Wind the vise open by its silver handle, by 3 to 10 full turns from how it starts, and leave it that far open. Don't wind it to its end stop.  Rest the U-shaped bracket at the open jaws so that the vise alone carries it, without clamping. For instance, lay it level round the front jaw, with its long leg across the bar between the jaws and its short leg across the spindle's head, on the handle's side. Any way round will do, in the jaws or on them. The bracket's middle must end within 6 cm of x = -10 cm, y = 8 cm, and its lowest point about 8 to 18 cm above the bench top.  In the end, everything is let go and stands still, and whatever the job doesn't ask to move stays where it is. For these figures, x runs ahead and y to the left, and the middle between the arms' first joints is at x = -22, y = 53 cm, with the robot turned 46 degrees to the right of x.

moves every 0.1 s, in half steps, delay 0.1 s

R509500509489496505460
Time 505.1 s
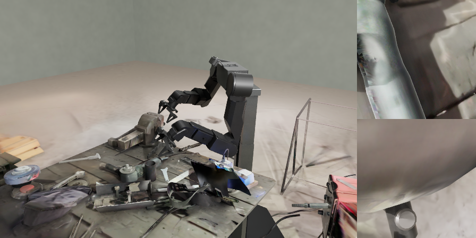C520 R474679739443582495443465575099e545655807 L468679621424564491460465585099e570689641

R521506521480492510460 L498496501
R544514547474488511460 L496496502
R551512553467486514460 L496496502
R549514558466486517460 L498496501
R546518551465486515466
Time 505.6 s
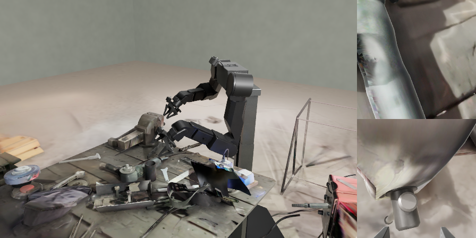C520 R479677742433566466438476575024e560644818 L468679621424564491460465585099e570689641

R537536542469488513486
R527550536469488513500
R518562522464490513500
R512572521466492512500
R512576512464490513500
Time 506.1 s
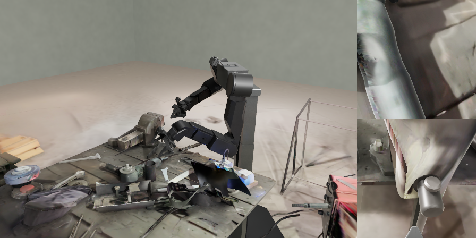C520 R487681745432533435428489569000e572634824 L468679621424564491460465585099e570689641

R515582508463488512500
R507572510470492511500
R498560510478496509500
R502546508485498505500
R501536506490500503500
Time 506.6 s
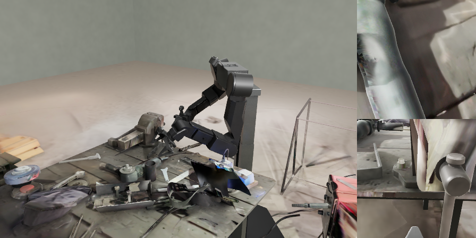C520 R490693745438502421421498562000e573646818 L468679621424564491460465585099e570689641

R502524504
R500514500
R500508500
R500506500
R502506499
R502506499
R502506499
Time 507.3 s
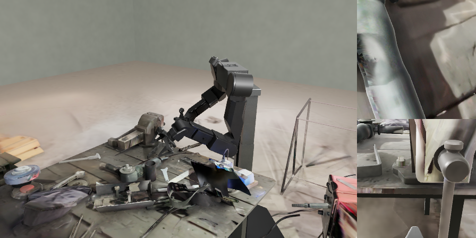C520 R490696746438500421421498562000e572649816 L468679621424564491460465585099e570689641

R500504500
R500502500
hold
hold
R486504462
R474508426
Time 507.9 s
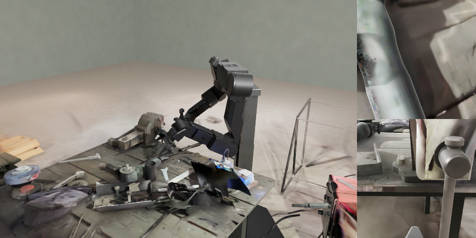C520 R490698745438501421421499562000e571650815 L468679621424564491460465585099e570689641

R456508412494498501500
R446512424
R428530482
R423544525
R413530568506504499500
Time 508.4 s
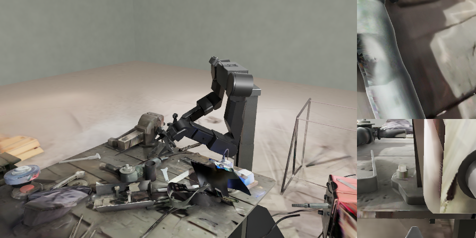C520 R478701730440497420420500560000e562661805 L468679621424564491460465585099e570689641

R405502583505504497500
R416452578504504500500
R418410579506508504500
R456374551504506507500
R487352520500504509500
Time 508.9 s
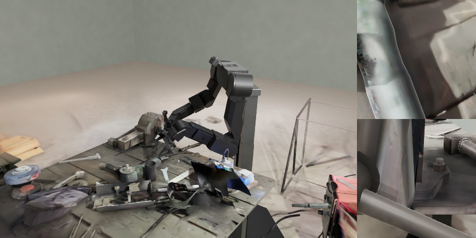C520 R463698742441503420420503560000e551657808 L468679621424564491460465585099e570689641

R534362479496500511500
R567380446496498511500
R595430421493494508500
R611468409493490508500
R597530421496492504500
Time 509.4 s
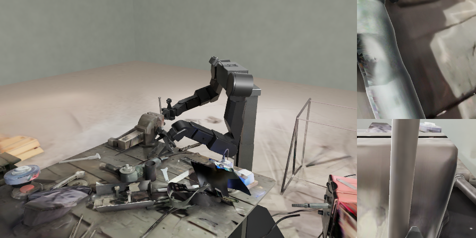C520 R471677738436502423423498564000e561651814 L468679621424564491460465585099e570689641

R584570431493492499500
R540606469495498494500
R504626509501502493500
R458618550505504493500
R426590566504504496500
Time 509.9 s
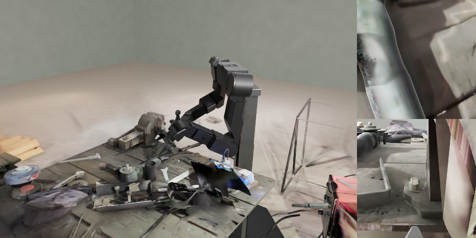C520 R483696727440497420420500560000e566660807 L468679621424564491460465585099e570689641

R401540583506506499500
R401510587505504497500
R421458575
R418416579505508502500
R452376553504508507500
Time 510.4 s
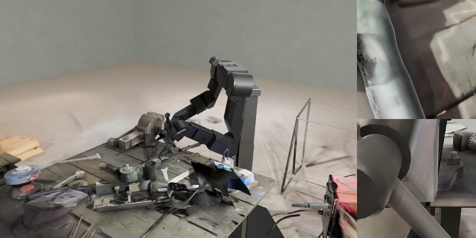C520 R467702740442502419419504558000e553658807 L468679621424564491460465585099e570689641

R479352526501506511500
R530358480497500513500
R564378450495496512500
R593424422493494508500
R608468411494492505500
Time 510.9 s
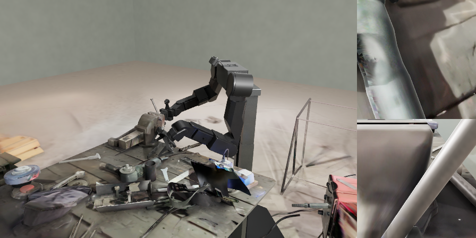C520 R467679742436503423423499564000e559650815 L468679621424564491460465585099e570689641

R600528419495492503500
R586568430493492499500
R546606466496496496500
R509624504
R459620547505506493500
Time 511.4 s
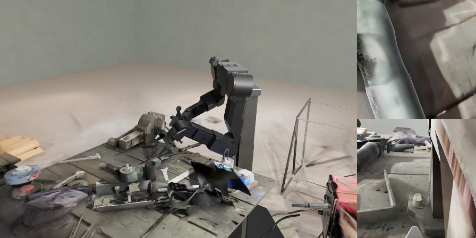C520 R485689727441496419419499559000e567657809 L468679621424564491460465585099e570689641

R425594564504504496500
R403544579504504500500
R399514588505506497500
R418462579504504498500
R421420579504508500500
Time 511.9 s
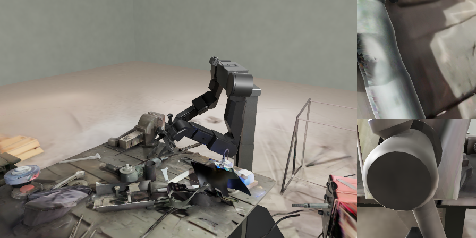C520 R470703738442499418418502558000e556659806 L468679621424564491460465585099e570689641

R450378556505506506500
R477352529503506510500
R526358485497502513500
R563376451495498512500
R592424425493494508500
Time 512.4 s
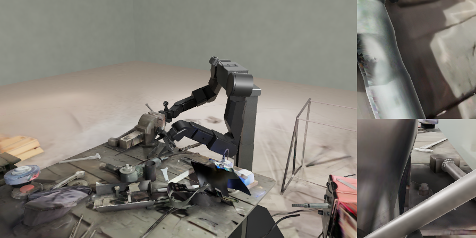C520 R465683746436504423423500564000e557650814 L468679621424564491460465585099e570689641

R608462411495490507500
R600522419495490503500
R588564430493492499500
R547604463496498496500
R513622498499502494500
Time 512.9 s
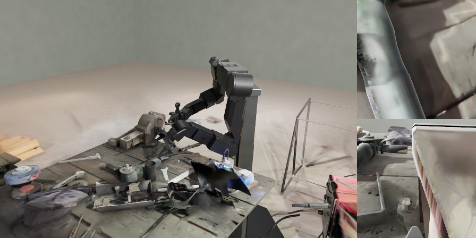C520 R485684729440497420420498560000e568654812 L468679621424564491460465585099e570689641

R463620543505504493500
R430594562503504496500
R402548582506504499500
R401518587505506497500
R417464579504504498500
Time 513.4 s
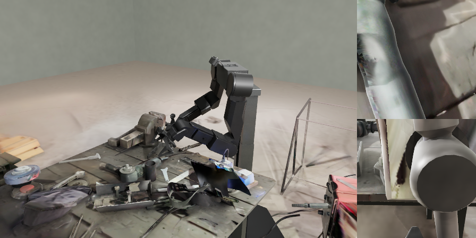C520 R474703737441498419419501559000e559659807 L468679621424564491460465585099e570689641

R419424580504508500500
R447382560505506506500
R472356534503506510500
R523358488499502512500
R560374455496498511500
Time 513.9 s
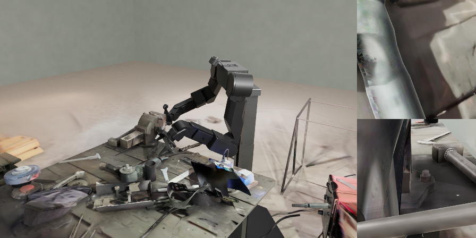C520 R464688748438505422422502562000e556651813 L468679621424564491460465585099e570689641

R592418425494492510500
R608458411493490508500
R601494438504492496500
R592510470513494485500
R572502505527496478500
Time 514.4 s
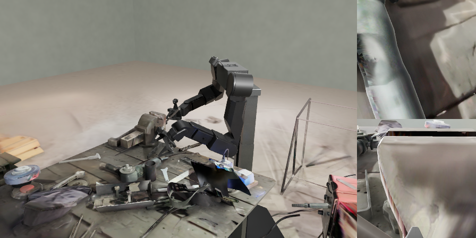C520 R482678736438505422422500562000e568646818 L468679621424564491460465585099e570689641

R555492529539496471500
R535474525537496475500
R529478510531494478500
R519482497514496488500
R512486496
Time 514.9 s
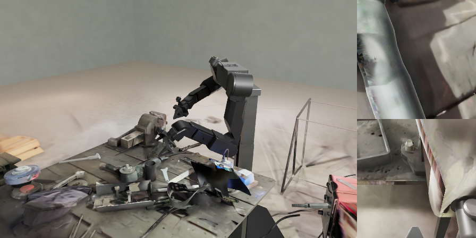C520 R492680741444540428421500562000e570631825 L468679621424564491460465585099e570689641

R504494500
R505498502
R504496503
R504496503
R504496503
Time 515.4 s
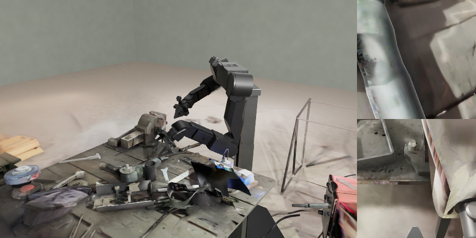C520 R493679740445542428421500561000e570630826 L468679621424564491460465585099e570689641

hold
hold
hold
hold
R511500472511494495535
R520502445521490489535
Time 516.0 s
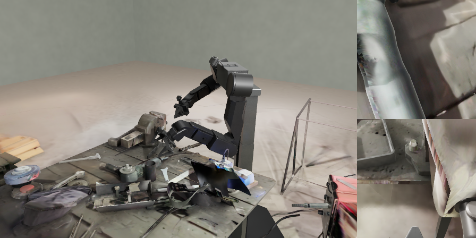C520 R494679740446545429421499561003e569631825 L468679621424564491460465585099e570689641

R525490398527482487528
R530490371534478483508
R515488352529476486500
R500494352529476486500
R480508356530478483500
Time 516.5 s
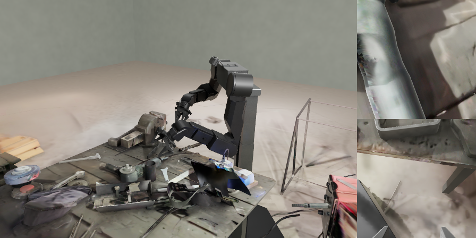C520 R500682722464574443414496551034e558647816 L468679621424564491460465585099e570689641

R468516360530478485500
R462524383529484486500
R468524400525486488500e372504392
R477522436520490490500e400478434
R481516458518490496500
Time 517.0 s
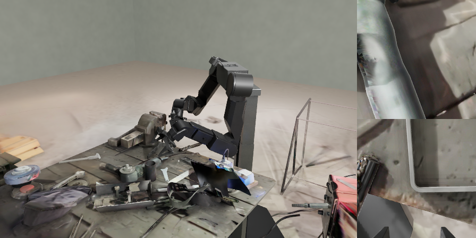C520 R495686692485591463406499535034e525665784 L468679621424564491460465585099e570689641

R488510477508498498500
R501506479e479494486
R501502493e486490498
hold
R494498501
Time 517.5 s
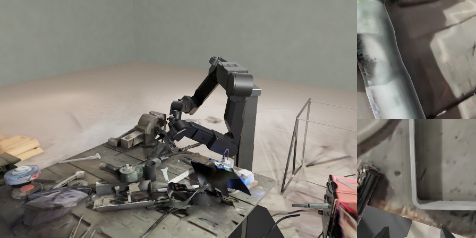C520 R494688688488594467406500534034e517663779 L468679621424564491460465585099e570689641

R495500498
R496500497
R497502499
hold
hold
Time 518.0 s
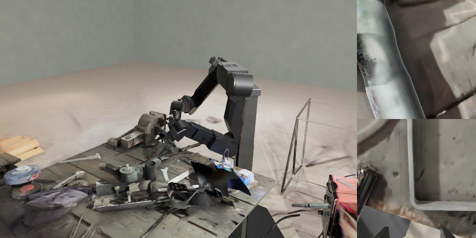C520 R493688688487594467406499533034e517662779 L468679621424564491460465585099e570689641

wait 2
R498526487500498500500
R495552476500496500500
R495572471503496496500e480496478
R497574463e475496472
R496560475504496498500
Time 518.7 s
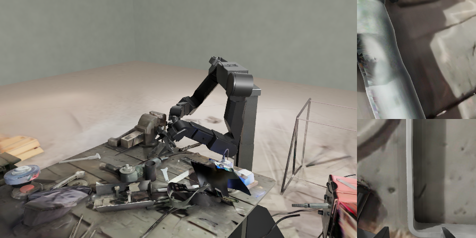C520 R492698684488593466405499531034e515662777 L468679621424564491460465585099e570689641

R496544478
R498530483
R503522487
R504510489e491496491
R506504490e489494492
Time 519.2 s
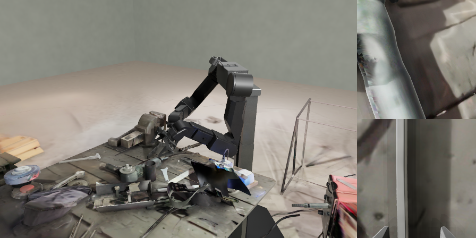C520 R490706681489594467405500531035e513662774 L468679621424564491460465585099e570689641

R505500493501498502465
R504498494500498500465
R504498494500498500480
R502498495
R502498495
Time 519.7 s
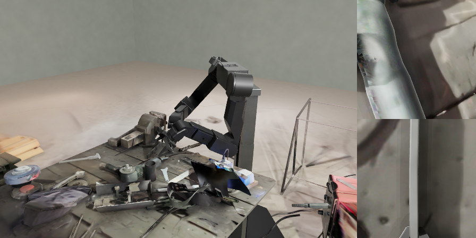C520 R491707680489594467405499530005e512661773 L468679621424564491460465585099e570689641

R500498496
R500476496
R503456496
R505420502
R507390505495498503496
R502366508490498507496e457440526
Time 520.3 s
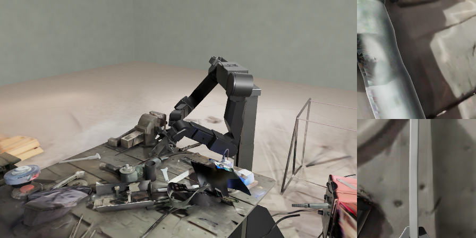C520 R494700682493596472405502530005e510659773 L468679621424564491460465585099e570689641

R500368518491500509496e451426531
R498416519496496511496
R508468503494494505496
R508494498
R507496501
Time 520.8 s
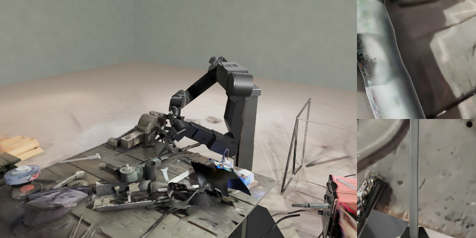C520 R493681684488594468405498531005e503650777 L468679621424564491460465585099e570689641

R507496501
R507496501
R505498502
hold
hold
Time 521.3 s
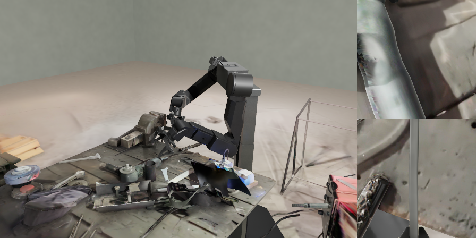C520 R494681684489594468405499530005e504650777 L468679621424564491460465585099e570689641

hold
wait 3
R499468512501496502496
R502436521501488502496
R494396537498482510496e462408541
R482370545497480517496e456378551
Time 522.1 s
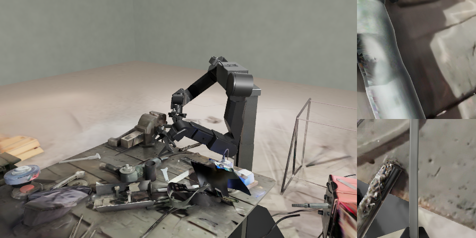C520 R497675687495594468403503524005e503646781 L468679621424564491460465585099e570689641

R472388565501468520496
R474422569500462513496
R450460588499462512496e530394592
R430478597498458514496e539392588
R413498617504460513496
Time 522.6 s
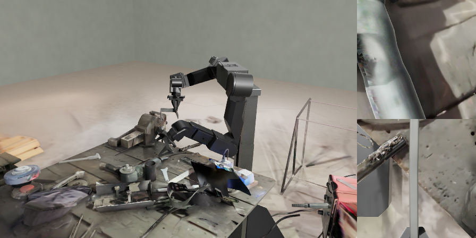C520 R496656700498592461401493488005e502622796 L468679621424564491460465585099e570689641

R421510611502458508496
R421510606501460506496
R412502606501462511496
R409498605504466504496
R415500603509466496496
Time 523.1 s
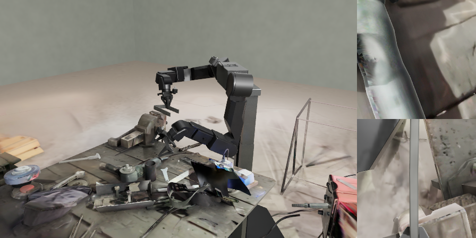C520 R483658730512593465423486437005e509609807 L468679621424564491460465585099e570689641

R425504582512472492496
R444490586518462487496e462334463
R460488578518466487496e468354458
R475486566521470488496e473378455
R488490535515484495496
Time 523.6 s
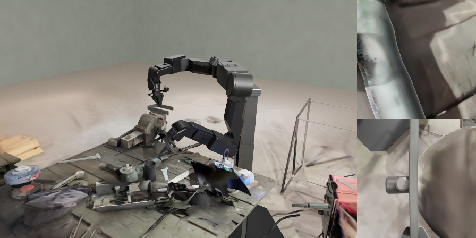C520 R471660744524593472436494424005e505590804 L468679621424564491460465585099e570689641

R492498506506496499496
R489502501
R489500501
R490500498
R490500498
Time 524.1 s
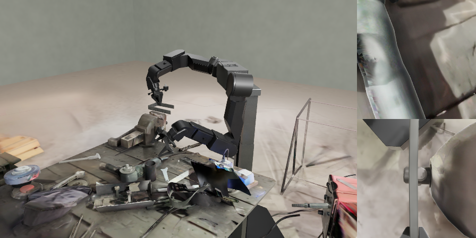C520 R471659749529594480441501419005e503582801 L468679621424564491460465585099e570689641

R491500500
R492500502
R495498503
hold
hold
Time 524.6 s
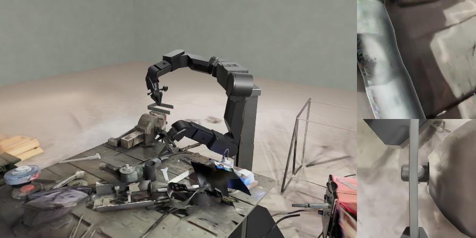C520 R470659748528594481441501419005e503582800 L468679621424564491460465585099e570689641

hold
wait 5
R495518498
R489534496499498503496
R496562496
R507576501
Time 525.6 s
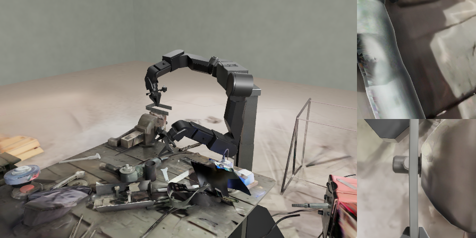C520 R467662748524595481442498418005e502583799 L468679621424564491460465585099e570689641

R511558499499502494496e488518488
R506542499e489506487
R502530499
R500532500
R509536500
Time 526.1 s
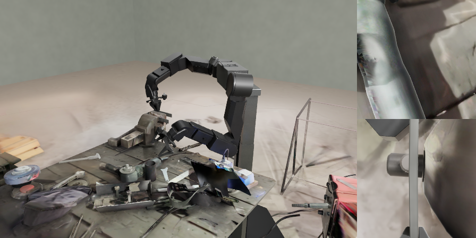C520 R466673748525595481442499418005e499588797 L468679621424564491460465585099e570689641

R512536501499500494496
R511528499
R507524501
R504524500
R507526501
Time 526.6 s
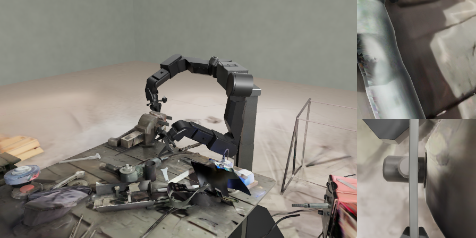C520 R467678748526594480442499418005e498590797 L468679621424564491460465585099e570689641

R507526501
R507518501
R509514500
R509512500
R509508500
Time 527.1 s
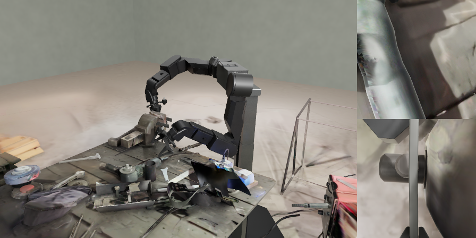C520 R467681748526595481442499418005e497592796 L468679621424564491460465585099e570689641

R509508500
R509508500
R506506499
R506504499
R504502500
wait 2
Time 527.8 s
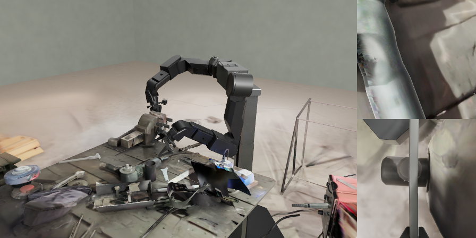C520 R468682748527594481442500418005e497592796 L468679621424564491460465585099e570689641

hold
R498500501500502500514
R498500501500502500514
R500500500500500500512
hold
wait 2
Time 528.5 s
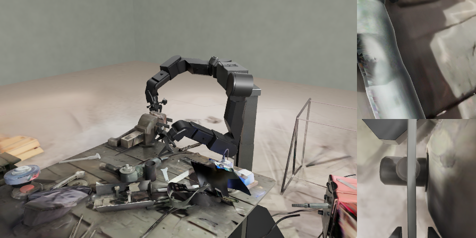C520 R468682748527594481442500418017e498592796 L468679621424564491460465585099e570689641

hold
R496484504
R491466509
R485438523499500503523
R484420539503500505523
R494418555502502504514
R503424559
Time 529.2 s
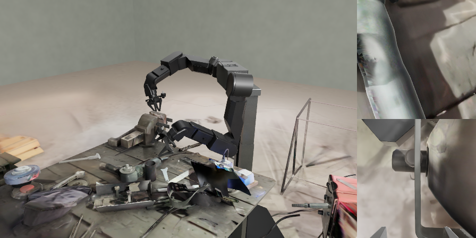C520 R466671750528594479442499418038e500586798 L468679621424564491460465585099e570689641

R507458541
R503488519
R504504504
R505506502
R504506503
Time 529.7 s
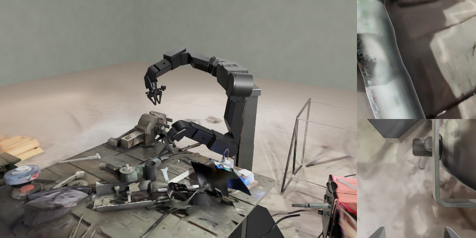C520 R466661757526594479441498419040e505578802 L468679621424564491460465585099e570689641

R504506503
R504504503
R503502501
hold
hold
hold
